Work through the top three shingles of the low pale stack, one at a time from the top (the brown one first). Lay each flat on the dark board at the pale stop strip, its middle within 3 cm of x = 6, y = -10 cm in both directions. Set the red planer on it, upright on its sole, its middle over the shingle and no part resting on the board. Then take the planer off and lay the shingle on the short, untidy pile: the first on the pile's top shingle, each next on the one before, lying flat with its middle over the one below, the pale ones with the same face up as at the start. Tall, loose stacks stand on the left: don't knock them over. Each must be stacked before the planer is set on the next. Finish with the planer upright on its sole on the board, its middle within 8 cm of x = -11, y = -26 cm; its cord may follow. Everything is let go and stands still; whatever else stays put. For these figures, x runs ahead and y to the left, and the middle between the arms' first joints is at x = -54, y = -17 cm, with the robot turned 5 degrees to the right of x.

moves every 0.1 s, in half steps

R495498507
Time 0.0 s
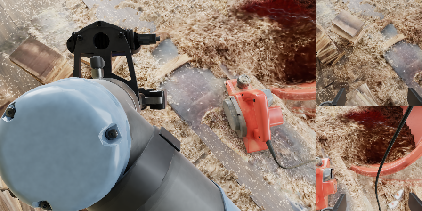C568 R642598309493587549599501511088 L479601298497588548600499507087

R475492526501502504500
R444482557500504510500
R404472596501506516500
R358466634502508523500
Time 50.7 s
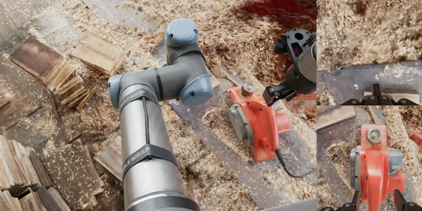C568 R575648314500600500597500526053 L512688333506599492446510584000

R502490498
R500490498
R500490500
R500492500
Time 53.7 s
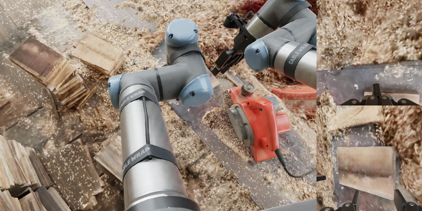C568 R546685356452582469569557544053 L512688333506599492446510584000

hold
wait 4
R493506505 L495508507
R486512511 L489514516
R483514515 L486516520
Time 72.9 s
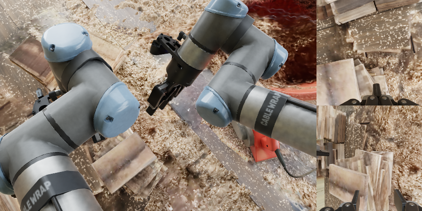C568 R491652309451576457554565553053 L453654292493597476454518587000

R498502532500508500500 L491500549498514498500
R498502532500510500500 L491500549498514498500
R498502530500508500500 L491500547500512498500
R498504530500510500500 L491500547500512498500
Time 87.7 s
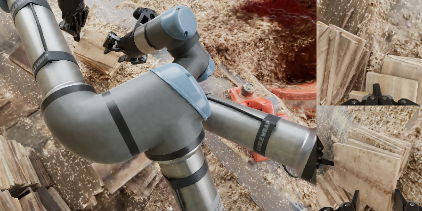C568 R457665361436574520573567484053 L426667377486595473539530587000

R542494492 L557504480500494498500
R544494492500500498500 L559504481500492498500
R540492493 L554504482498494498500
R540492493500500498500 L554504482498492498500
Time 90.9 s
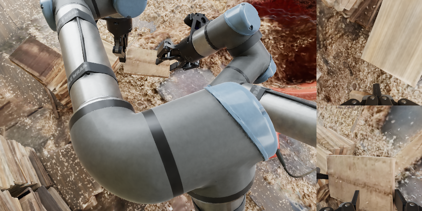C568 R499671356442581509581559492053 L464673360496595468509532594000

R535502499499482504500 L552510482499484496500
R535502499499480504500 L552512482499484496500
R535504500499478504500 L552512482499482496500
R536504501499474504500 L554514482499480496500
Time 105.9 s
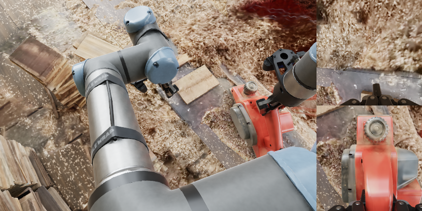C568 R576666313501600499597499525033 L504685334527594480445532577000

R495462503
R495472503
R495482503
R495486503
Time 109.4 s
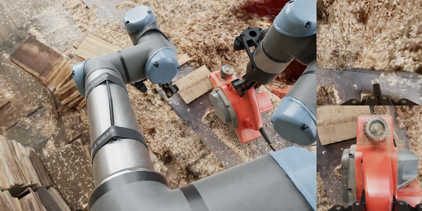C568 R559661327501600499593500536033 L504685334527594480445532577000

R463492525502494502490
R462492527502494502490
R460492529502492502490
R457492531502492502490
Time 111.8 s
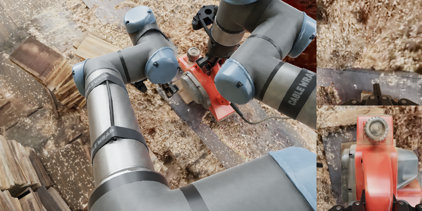C568 R536661345501600499587500550033 L504685334527594480445532577000

R465494522502494500490
R470492519
R472496517502494502490
R475498516
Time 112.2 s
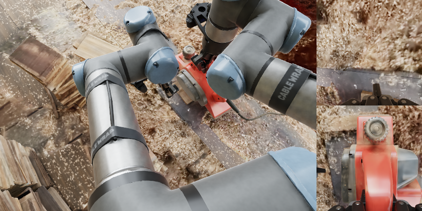C568 R533662348501600500585499552033 L504685334527594480445532577000

R477502514
R477502512
R479502512502496502490
R481502513
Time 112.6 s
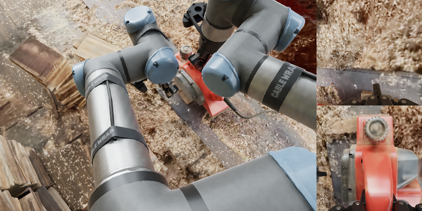C568 R531663349501600499585500553033 L504685334527594480445532577000

R482500511
R484500511
R484498509
R486496508
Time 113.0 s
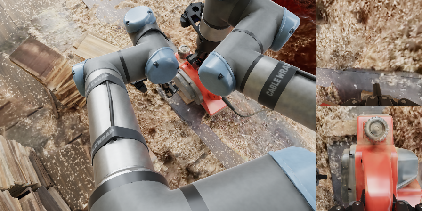C568 R530664350501600499584500554033 L504685334527594480445532577000

R487498506
R489498504
R491498502
R491498502
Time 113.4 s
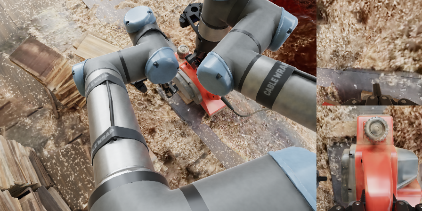C568 R529664350501600499584500554033 L504685334527594480445532577000

R491500502
R494500501
R494502501
R494502499
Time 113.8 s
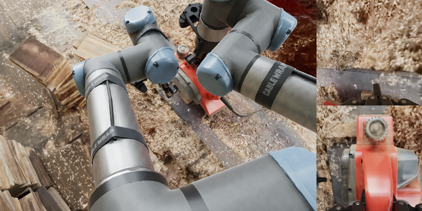C568 R529665351501600499584500554033 L504685334527594480445532577000

R494502501
R494500501
R494502501
R494502501
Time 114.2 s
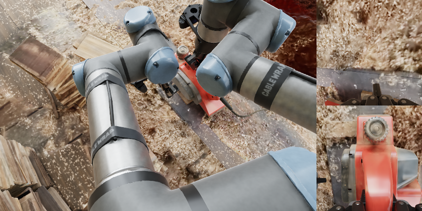C568 R529666351501600499584500554033 L504685334527594480445532577000

R494500499
R496498499
R496496499502498500518
R494494499502498500518
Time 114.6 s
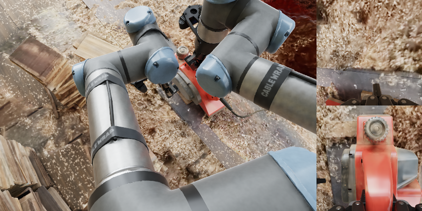C568 R529666351501600500584500554033 L504685334527594480445532577000

R494494499500498500518
R494494499500500500518
R496494499500500502511
hold
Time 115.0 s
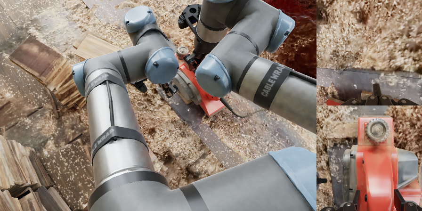C568 R528666351501600500584500555051 L504685334527594480445532577000

hold
hold
hold
hold
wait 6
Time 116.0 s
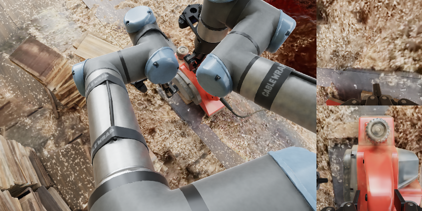C568 R528666351500600500584500555050 L504685334527594480445532577000

R500500500500500498460
R500500500500500498460
R500498500500500500460
hold
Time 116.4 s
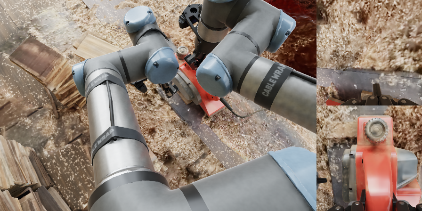C568 R529666351500600500584500554033 L504685334527594480445532577000

R496498499500500500467
R496498499500500500468
R496494499500500500468
R496490499500500500468
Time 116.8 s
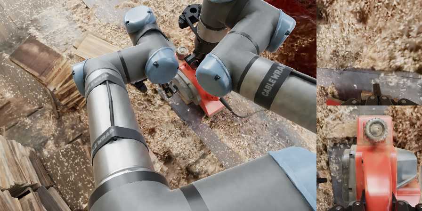C568 R528666351501600499584500554033 L504685334527594480445532577000

R503480496
R507470493
R514460492502502502490
R514456492
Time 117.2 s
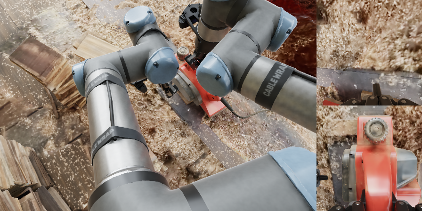C568 R529664350501600499584500554033 L504685334527594480445532577000

R519462487502504502490
R528472483502506500490
R533478478502506500490
R537482475502508500490
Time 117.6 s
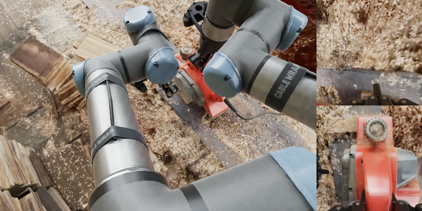C568 R531661348501600499585500553033 L504685334527594480445532577000

R532486480502506500490
R532486480502506502490
R532488480502506502490
R535488476502508502490
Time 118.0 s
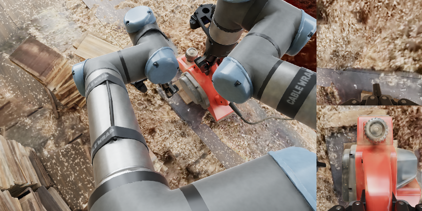C568 R535660344501600499586500551033 L504685334527594480445532577000

R537490475502508502490
R532490480502506500490
R532490480502506500490
R532492480502506500490
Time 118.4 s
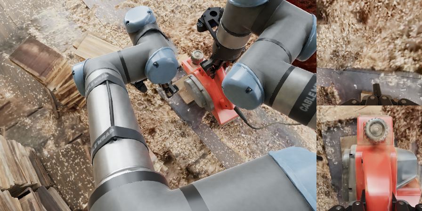C568 R539660342501600499587500549033 L504685334527594480445532577000

R537492479502508500490
R539492475502508502490
R532492482502506502490
R532492480502506502490
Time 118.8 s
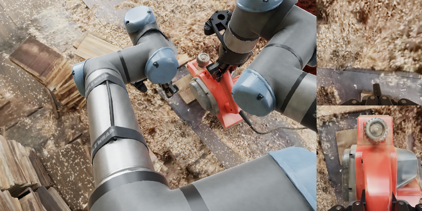C568 R543659338501600499589500546033 L504685334527594480445532577000

R532492480502506502490
R535492476502508500490
R537492475502508500490
R532494480502506500490
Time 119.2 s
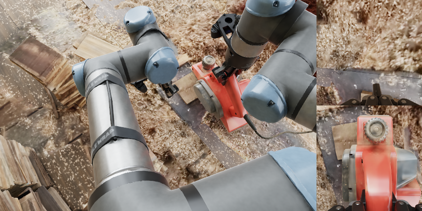C568 R547659335501600499590500543033 L504685334527594480445532577000

R532494480502506500490
R533494478502506502490
R535494476502508502490
R539494475502508502490
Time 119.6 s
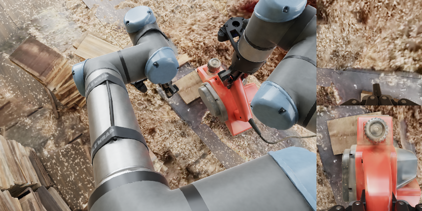C568 R551659332501600499591500541033 L504685334527594480445532577000

R532494480502506502490
R532494480502506500490
R532494480502506500490
R535496476502508500490
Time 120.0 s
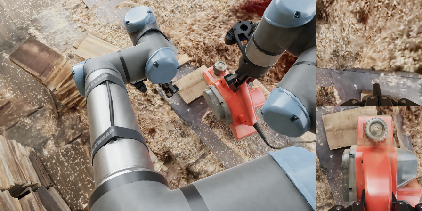C568 R555659329501600499592500539033 L504685334527594480445532577000

R537496475502508500490
R532496480502506502490
R532496480502506502490
R532496480502506502490
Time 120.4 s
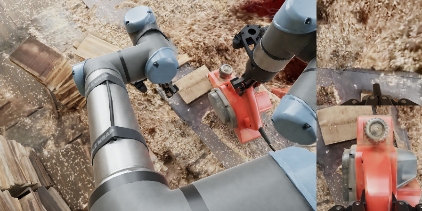C568 R558659326501600499593500536033 L504685334527594480445532577000

R535496476502508502490
R537496475502508500490
R532496480502506500490
R532498480502506500490
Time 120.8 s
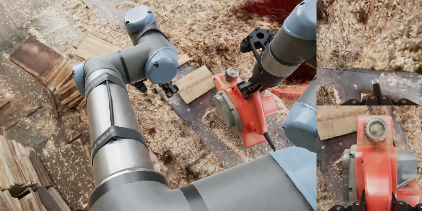C568 R562659323501600499594500534033 L504685334527594480445532577000

R533498478502506500490
R535498476502508500490
R539500475502508500490
R532498480502506502490
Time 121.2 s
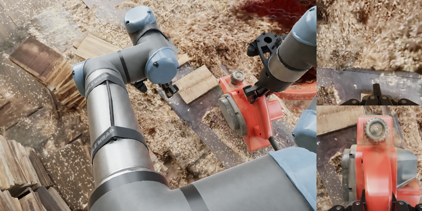C568 R566659320501600499595499531033 L504685334527594480445532577000

R532500480502506502490
R532502480502506502490
R535504476502508502490
R537504475502508500490
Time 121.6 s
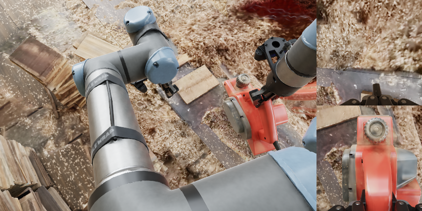C568 R570660317500600499596500529033 L504685334527594480445532577000

R530502479502506500490
R525512484
R521522488502504500490
R518532491
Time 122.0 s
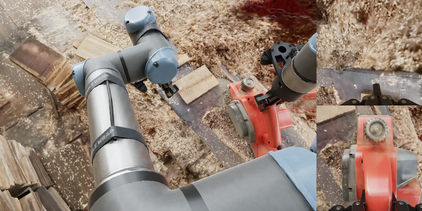C568 R573662315501600499596500527033 L504685334527594480445532577000

R516532493
R511528496 L508502500505502505500
R509522498 L516506499508504512500
R506516501 L523508496513506517500
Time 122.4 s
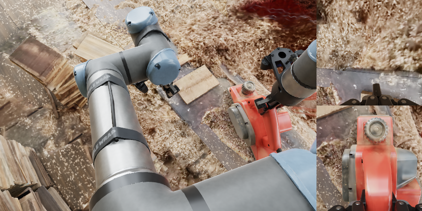C568 R575665313501600499596500526033 L505685334525595481445530578000

R504514501 L529508497514506521500
R504512503 L531510498514508523500
R502512502 L533510498516508525500
R502510502 L533510498516508525500
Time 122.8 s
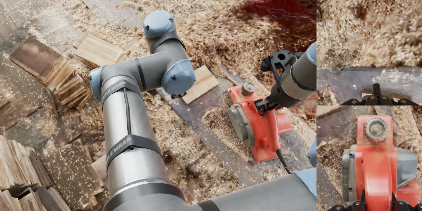C568 R575667313500600500596500526033 L508687334516598486445521581000

R502510502 L533510498516508525500
R502506502 L525506499511506518500
R502504502 L516504499508504512500
R501502504500502500520 L511502498505502507500
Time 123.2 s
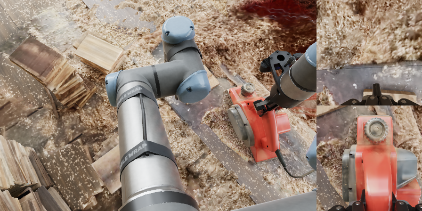C568 R575668313501600500597500526033 L512688334507599490446512583000

R501500504500502500520 L504500499
R501500504500502500520
R501498504502502500520
R502490502500500500513
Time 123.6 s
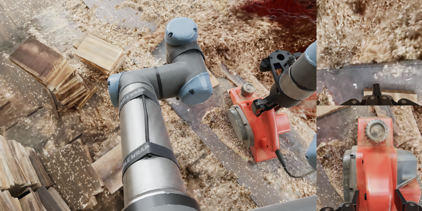C568 R575668314500600500597500526053 L512688334506599491446510583000

R504482501
R504470501
R504460501
R504456501
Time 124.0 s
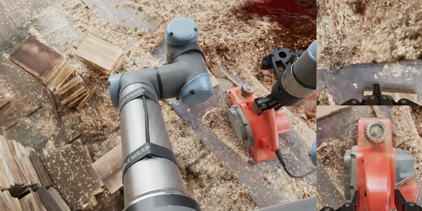C568 R575665314500600500597500526053 L512688334506599492446510583000

R502452500
R502452500
R502452500
R502456498
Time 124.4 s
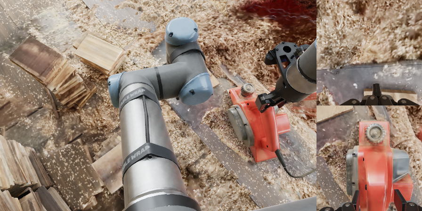C568 R575659314500600500597500526053 L512688334506599491446510583000

R502460498
R502464498
R502466500
R502470500
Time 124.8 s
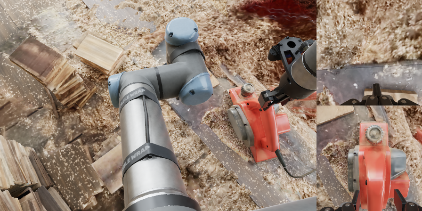C568 R575654314500600500597500526053 L512688333506599491446510583000

R502472500
R502476500
R502480500
R502482500
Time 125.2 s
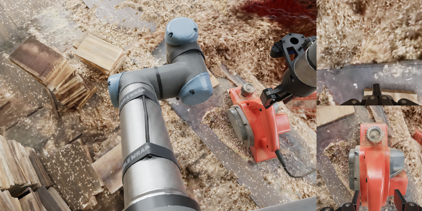C568 R575651314500600500597500526053 L512688334506599491446510583000

R502482500
R502484500
R502484498
R502486498
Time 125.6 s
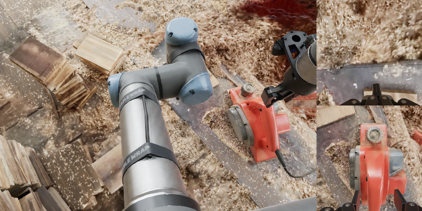C568 R575649314500600500597500526053 L512688334506599491446510583000

R502488498
R502488500
R502490500
R502490500
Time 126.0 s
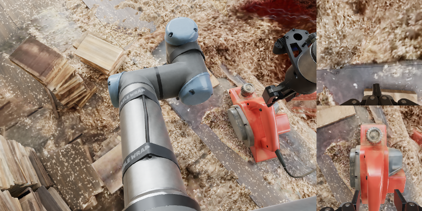C568 R575648314500600500597500526053 L512688334506599491446510583000

R502492500
R502492500
R502492500
R502492500
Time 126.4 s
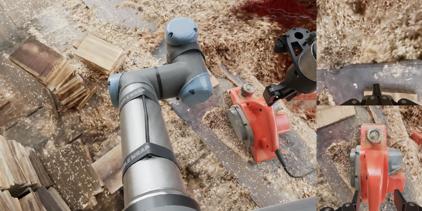C568 R575647314500600500597500526053 L512688334506599491446510583000

R502492500
R502492500
R502492500
R502492498
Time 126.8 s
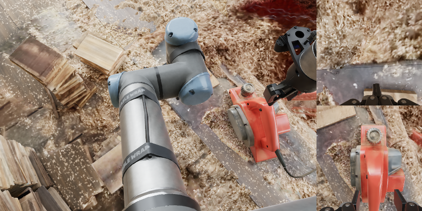C568 R575646314500600500597500526053 L512688334506599491446510583000

R502494498
R502496498
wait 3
R495504505500500502500
R474518519493496507500
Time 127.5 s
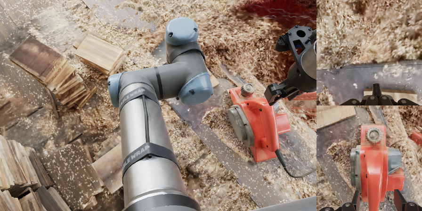C568 R575645314500600499597500526053 L512688334506599491446510583000

R445538542485488515500
R415564571477482526500
R389592603469476537500
R375618631467470547500
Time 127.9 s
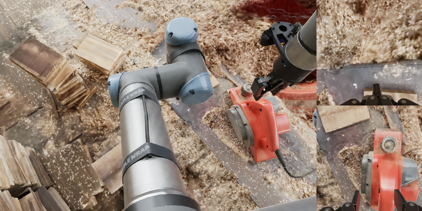C568 R566652321491599490594511532053 L512688334506599491446510583000

R373642655467468557500
R384658671472468564500
R417626635480476551500
R434628634484478552500
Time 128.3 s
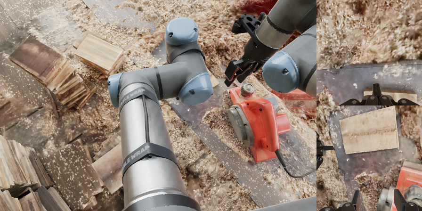C568 R553666337473593477585534539053 L512688334506599491446510583000

R452624625489482549500
R463618617491484547500
R476598595494488540500
R485570566497492528500
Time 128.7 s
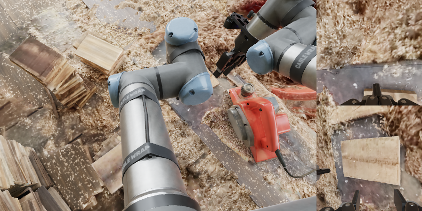C568 R546681352456585470573553544053 L512688334506599491446510583000

R492542539499496516500
R496524522500498508500
R498514510
R499508506
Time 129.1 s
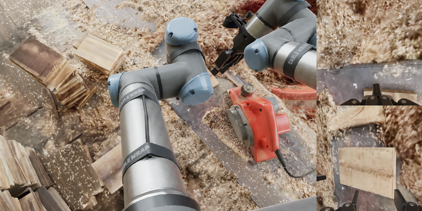C568 R546685356452582469569557544053 L512688334506599491446510583000

R502506502
R502504502
hold
hold
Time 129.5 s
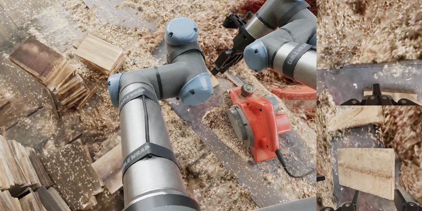C568 R546685356452582469569557545053 L512688334506599491446510583000

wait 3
R493506505 L497508507
R486512511 L491514517
R483516513 L488516520
R479522516 L485520528
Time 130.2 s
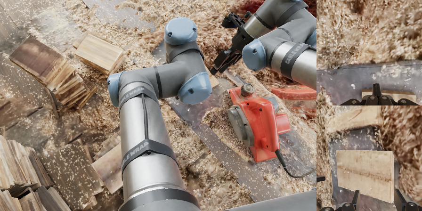C568 R545686357452582469569557544053 L511689335506599491446511583000

R476526518 L482524529
R479524516 L485522526
R481530513 L488530522
R484536507 L493534517
